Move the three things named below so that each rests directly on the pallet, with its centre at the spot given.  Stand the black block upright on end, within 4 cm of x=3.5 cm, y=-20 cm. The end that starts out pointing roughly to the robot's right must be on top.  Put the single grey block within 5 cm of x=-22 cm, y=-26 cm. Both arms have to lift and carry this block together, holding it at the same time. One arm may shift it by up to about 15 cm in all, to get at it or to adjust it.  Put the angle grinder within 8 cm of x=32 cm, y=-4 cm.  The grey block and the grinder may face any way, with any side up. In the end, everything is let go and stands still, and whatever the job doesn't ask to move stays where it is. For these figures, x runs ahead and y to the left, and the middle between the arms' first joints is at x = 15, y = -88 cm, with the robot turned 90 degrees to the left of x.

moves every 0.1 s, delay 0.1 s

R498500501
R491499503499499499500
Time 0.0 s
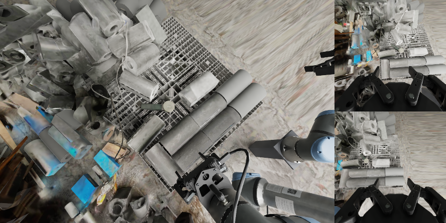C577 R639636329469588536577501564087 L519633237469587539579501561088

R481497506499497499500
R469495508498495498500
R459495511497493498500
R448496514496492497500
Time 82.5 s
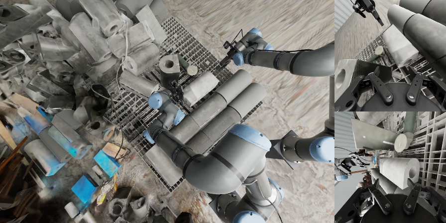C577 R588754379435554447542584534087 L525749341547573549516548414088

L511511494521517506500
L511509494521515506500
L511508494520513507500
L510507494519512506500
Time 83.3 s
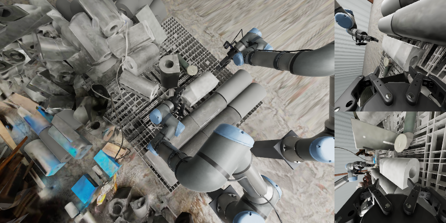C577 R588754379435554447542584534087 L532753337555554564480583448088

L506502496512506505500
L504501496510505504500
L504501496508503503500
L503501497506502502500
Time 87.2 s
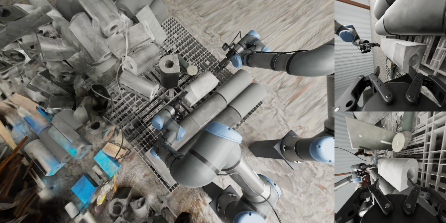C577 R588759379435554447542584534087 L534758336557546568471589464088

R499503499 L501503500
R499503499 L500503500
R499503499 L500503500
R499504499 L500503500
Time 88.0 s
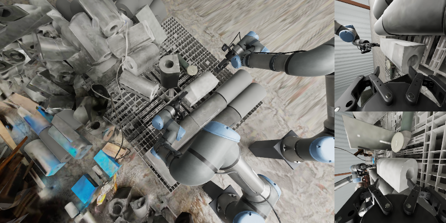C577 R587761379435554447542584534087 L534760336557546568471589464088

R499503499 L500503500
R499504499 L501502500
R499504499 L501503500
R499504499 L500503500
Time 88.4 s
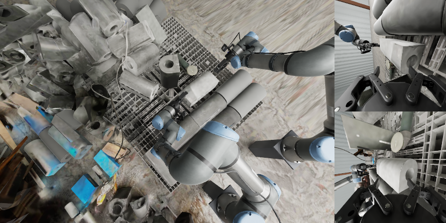C577 R587762379435554447542584534087 L535761336557546568471589464088

R499503500 L500503500
R499503500 L500502500
R499503500 L500502500
R499503500 L500502500
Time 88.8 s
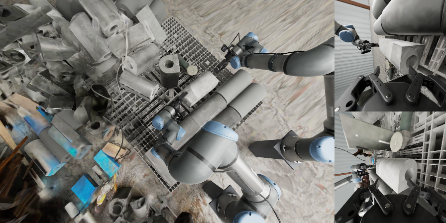C577 R587763379435554447542584534087 L535762336557546568471589464088

R498503499 L500503501
R498503499 L501503501
R498503499 L501503501
R499503498 L501502501
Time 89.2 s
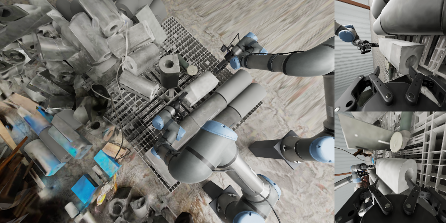C577 R587763379435554447542584534087 L535763336557546568471589464088

R498503498 L501502501
R498503498 L501502501
R498504498 L501502501
R499503498 L501502501
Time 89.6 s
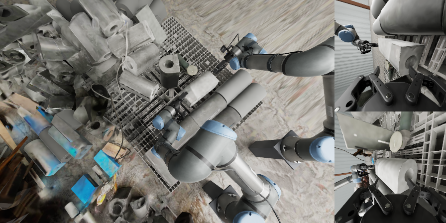C577 R586764378435554447542584534087 L535764337557546568471589464088

R499503498 L501502502
R499503498 L501502501
R498504498 L501502501
R498504498 L501502501
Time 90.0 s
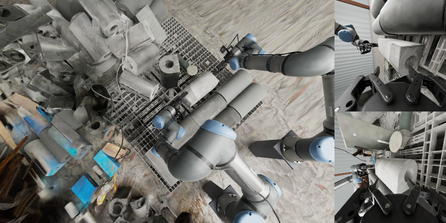C577 R586765378435554447542584534087 L535765337557546568471589464088

R499504498 L501503501
R499503499 L501503501
R499503499 L501503501
R498503498 L501502501
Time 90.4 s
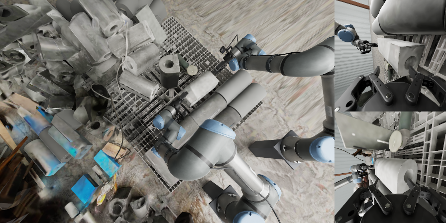C577 R586766378435554447542584534087 L536766338557546568471589464088

R498503498 L501502501
R498503498 L501502501
R499504498 L501502502
R498503498 L501502501
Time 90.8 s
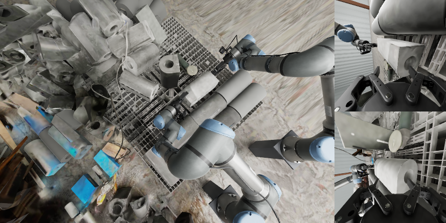C577 R585766377435554447542584534087 L536767338557546568471589464088

R498503498 L501502501
R498503498 L501503501
R499504498 L501503501
R499504498 L501502501
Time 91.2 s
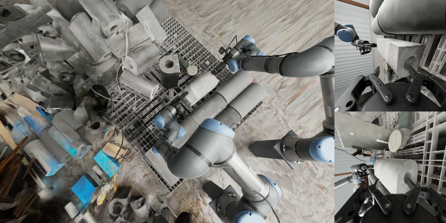C577 R584767377435554447542584534087 L536768338557546568471589464088

R499504498 L501502501
R499503498 L501502501
R499503498 L501502501
R498503498 L501502501
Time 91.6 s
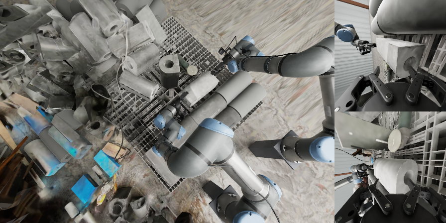C577 R584768377435554447542584534087 L537768339557546568471589464088

R498504498 L501502501
R498504498 L501503501
R499503499 L501502501
R499503499 L501502502
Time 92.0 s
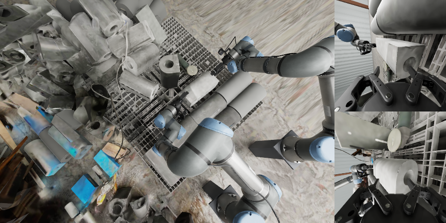C577 R584769376435554447542584534087 L537769339557546568471589464088

R499503499 L501502501
R498503498 L501503501
R498503498 L501502501
R498503498 L501501502
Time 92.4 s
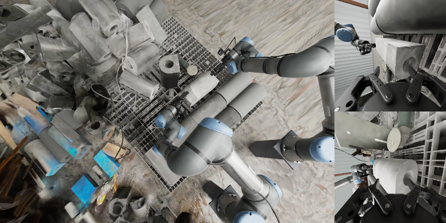C577 R583770376435554447542584534087 L537770339557546568471589464088

R498503498 L501501502
R498502498 L502502502
R498502498 L502502502
R498502498 L502501502
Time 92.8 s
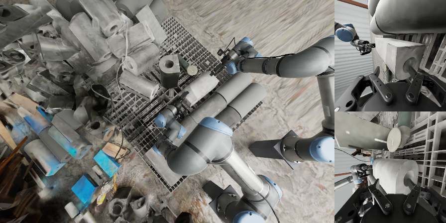C577 R583770376435554447542584534087 L538771340557546568471589464088

R498503497 L501501501
R498503497 L501501501
R498503497 L502501502
R498503497 L502501502
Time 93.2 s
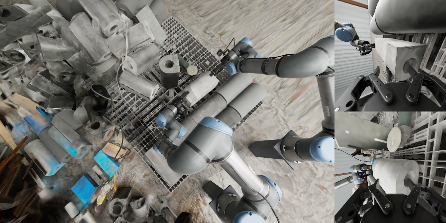C577 R582771375435554447542584534087 L538771341557546568471589464088

R499503497 L502501502
R499503497 L501502502
R498502498 L502501502
R498502498 L502502502
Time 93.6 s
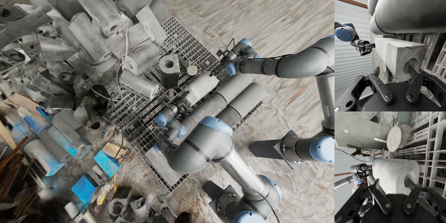C577 R582771375435554447542584534087 L539771342557546568471589464088

R498503498 L502501502
R498503498 L501502502
R498503497 L501501502
R498502498 L501501501
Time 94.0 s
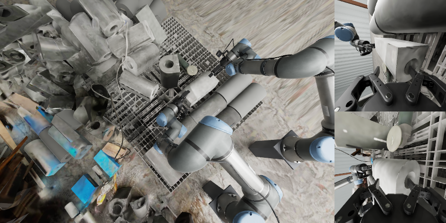C577 R581772374435554447542584534087 L540772342557546568471589464088

R498502497 L502501502
R498503498 L502501502
R498502498 L502502502
R498503498 L501501501
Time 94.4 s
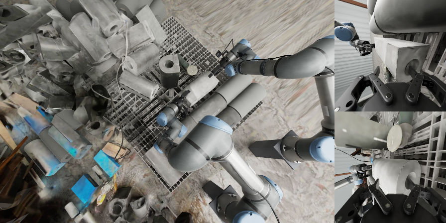C577 R580772374435554447542584534087 L540772343557546568471589464088

R498502498 L501502502
R498502497 L502501502
R498502497 L502502502
R498503497 L502501501
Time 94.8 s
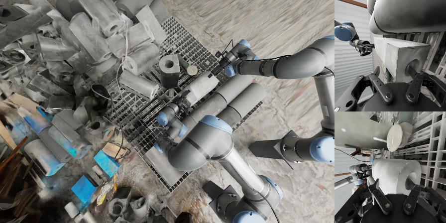C577 R580773373435554447542584534087 L541773344557546568471589464088

R498503498 L502502502
R498503498 L502501502
R498502498 L501501502
R498502498 L501501502
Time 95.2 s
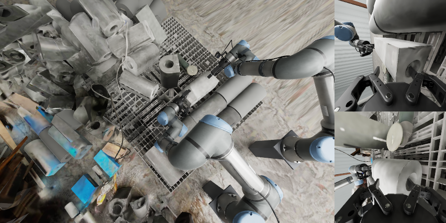C577 R579773373435554447542584534087 L541773344557546568471589464088

R498502498 L501501502
R498503497 L502502502
R498503497 L502501501
R498503497 L502502502
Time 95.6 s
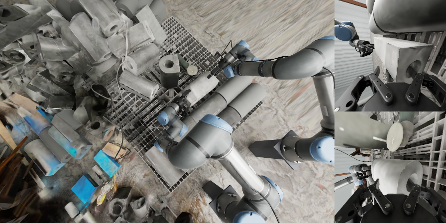C577 R578774372435554447542584534087 L542774345557546568471589464088

R498502497 L502501502
R498502497 L502502502
R499503497 L501501502
R499503498 L501501502
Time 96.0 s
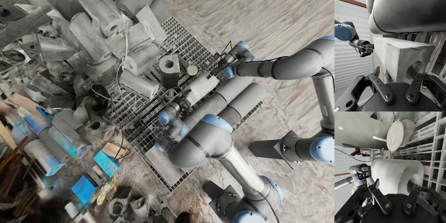C577 R578774372435554447542584534087 L543774346557546568471589464088

R498503498 L501501502
R498502498 L502501501
R499502498
hold
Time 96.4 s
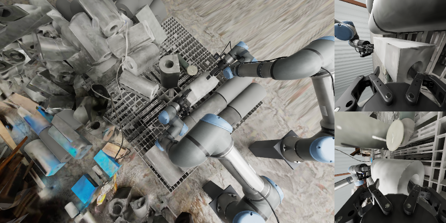C577 R577775371435554447542584534087 L543775346557546568471589464088

hold
hold
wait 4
R499500500500499500460 L500500500500500500460
R499500500500499500460 L500500500500500500460
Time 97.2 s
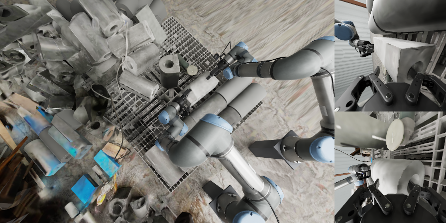C577 R577775371435554447542584534087 L543775346557546568471589464087

R500500500500499500460 L500500500500500500460
R500500501500500500472 L500500500500500500466
R501500502500500500476 L500499500501500500479
R501500503501500500476 L500499500501500500479
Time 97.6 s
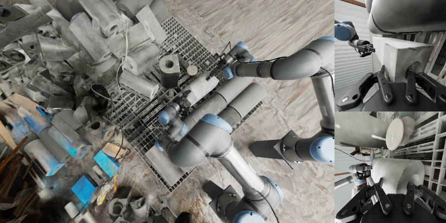C577 R578775371435554446542584534067 L543775346557547568471588463059

R501500502501500500476 L500499500501500500479
R501500502
R500500502
R501500502
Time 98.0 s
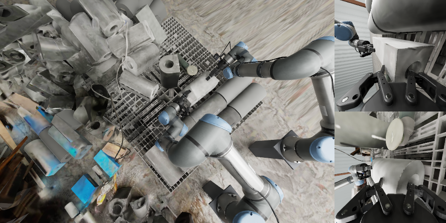C577 R578775371435554446542584534067 L543775346556547568471588464059

R501500502
R501495502 L500494500
R501490502 L500489500
R500486502 L500485500
R499483503 L498482502
R499483503 L498482502
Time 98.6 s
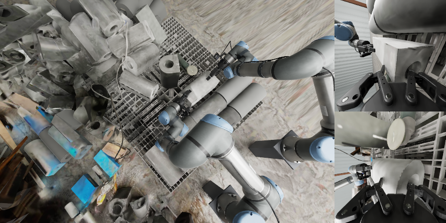C577 R578773371436554446542584534067 L543773345557547568471588463058

R499483503 L498482502
R499488503 L498487502
R500492503 L498492502
R500496503 L499495502
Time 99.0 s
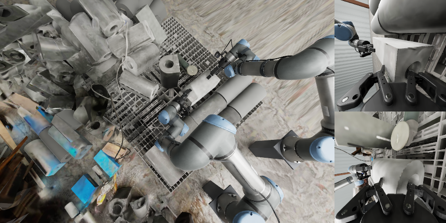C577 R578769371436554446542584534067 L543769345557547568471588463058

R500496503 L499495501
R500496503 L499496501
R500496503 L499496501
R500496503 L498496502
R500496503 L498496502
R500497502 L498496502
R500497502 L499496501
R500497502 L498496501
R500498502 L499497501
R500498502 L499497501
R500498502 L499497501
R496498499 L495498498
R493498496 L492498495
R488498493 L487498492
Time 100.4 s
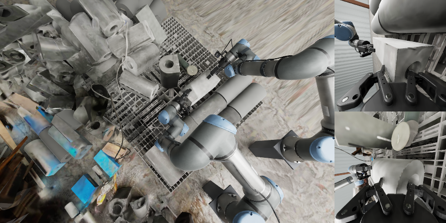C577 R577769371436554446542584534067 L542769345557547568471589464058

R487498492 L486497491
R486498491 L485497490
R488499492 L487498491
R488499492 L487498491
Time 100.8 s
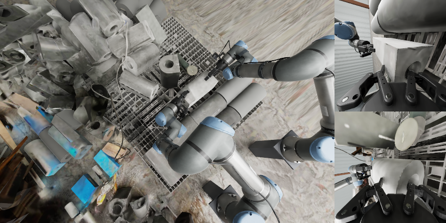C577 R573769367436554446542584534067 L538769342557546568471589464058

R488499491 L487498491
R487500490 L486499489
R487500490 L486499490
R487500490 L485499490
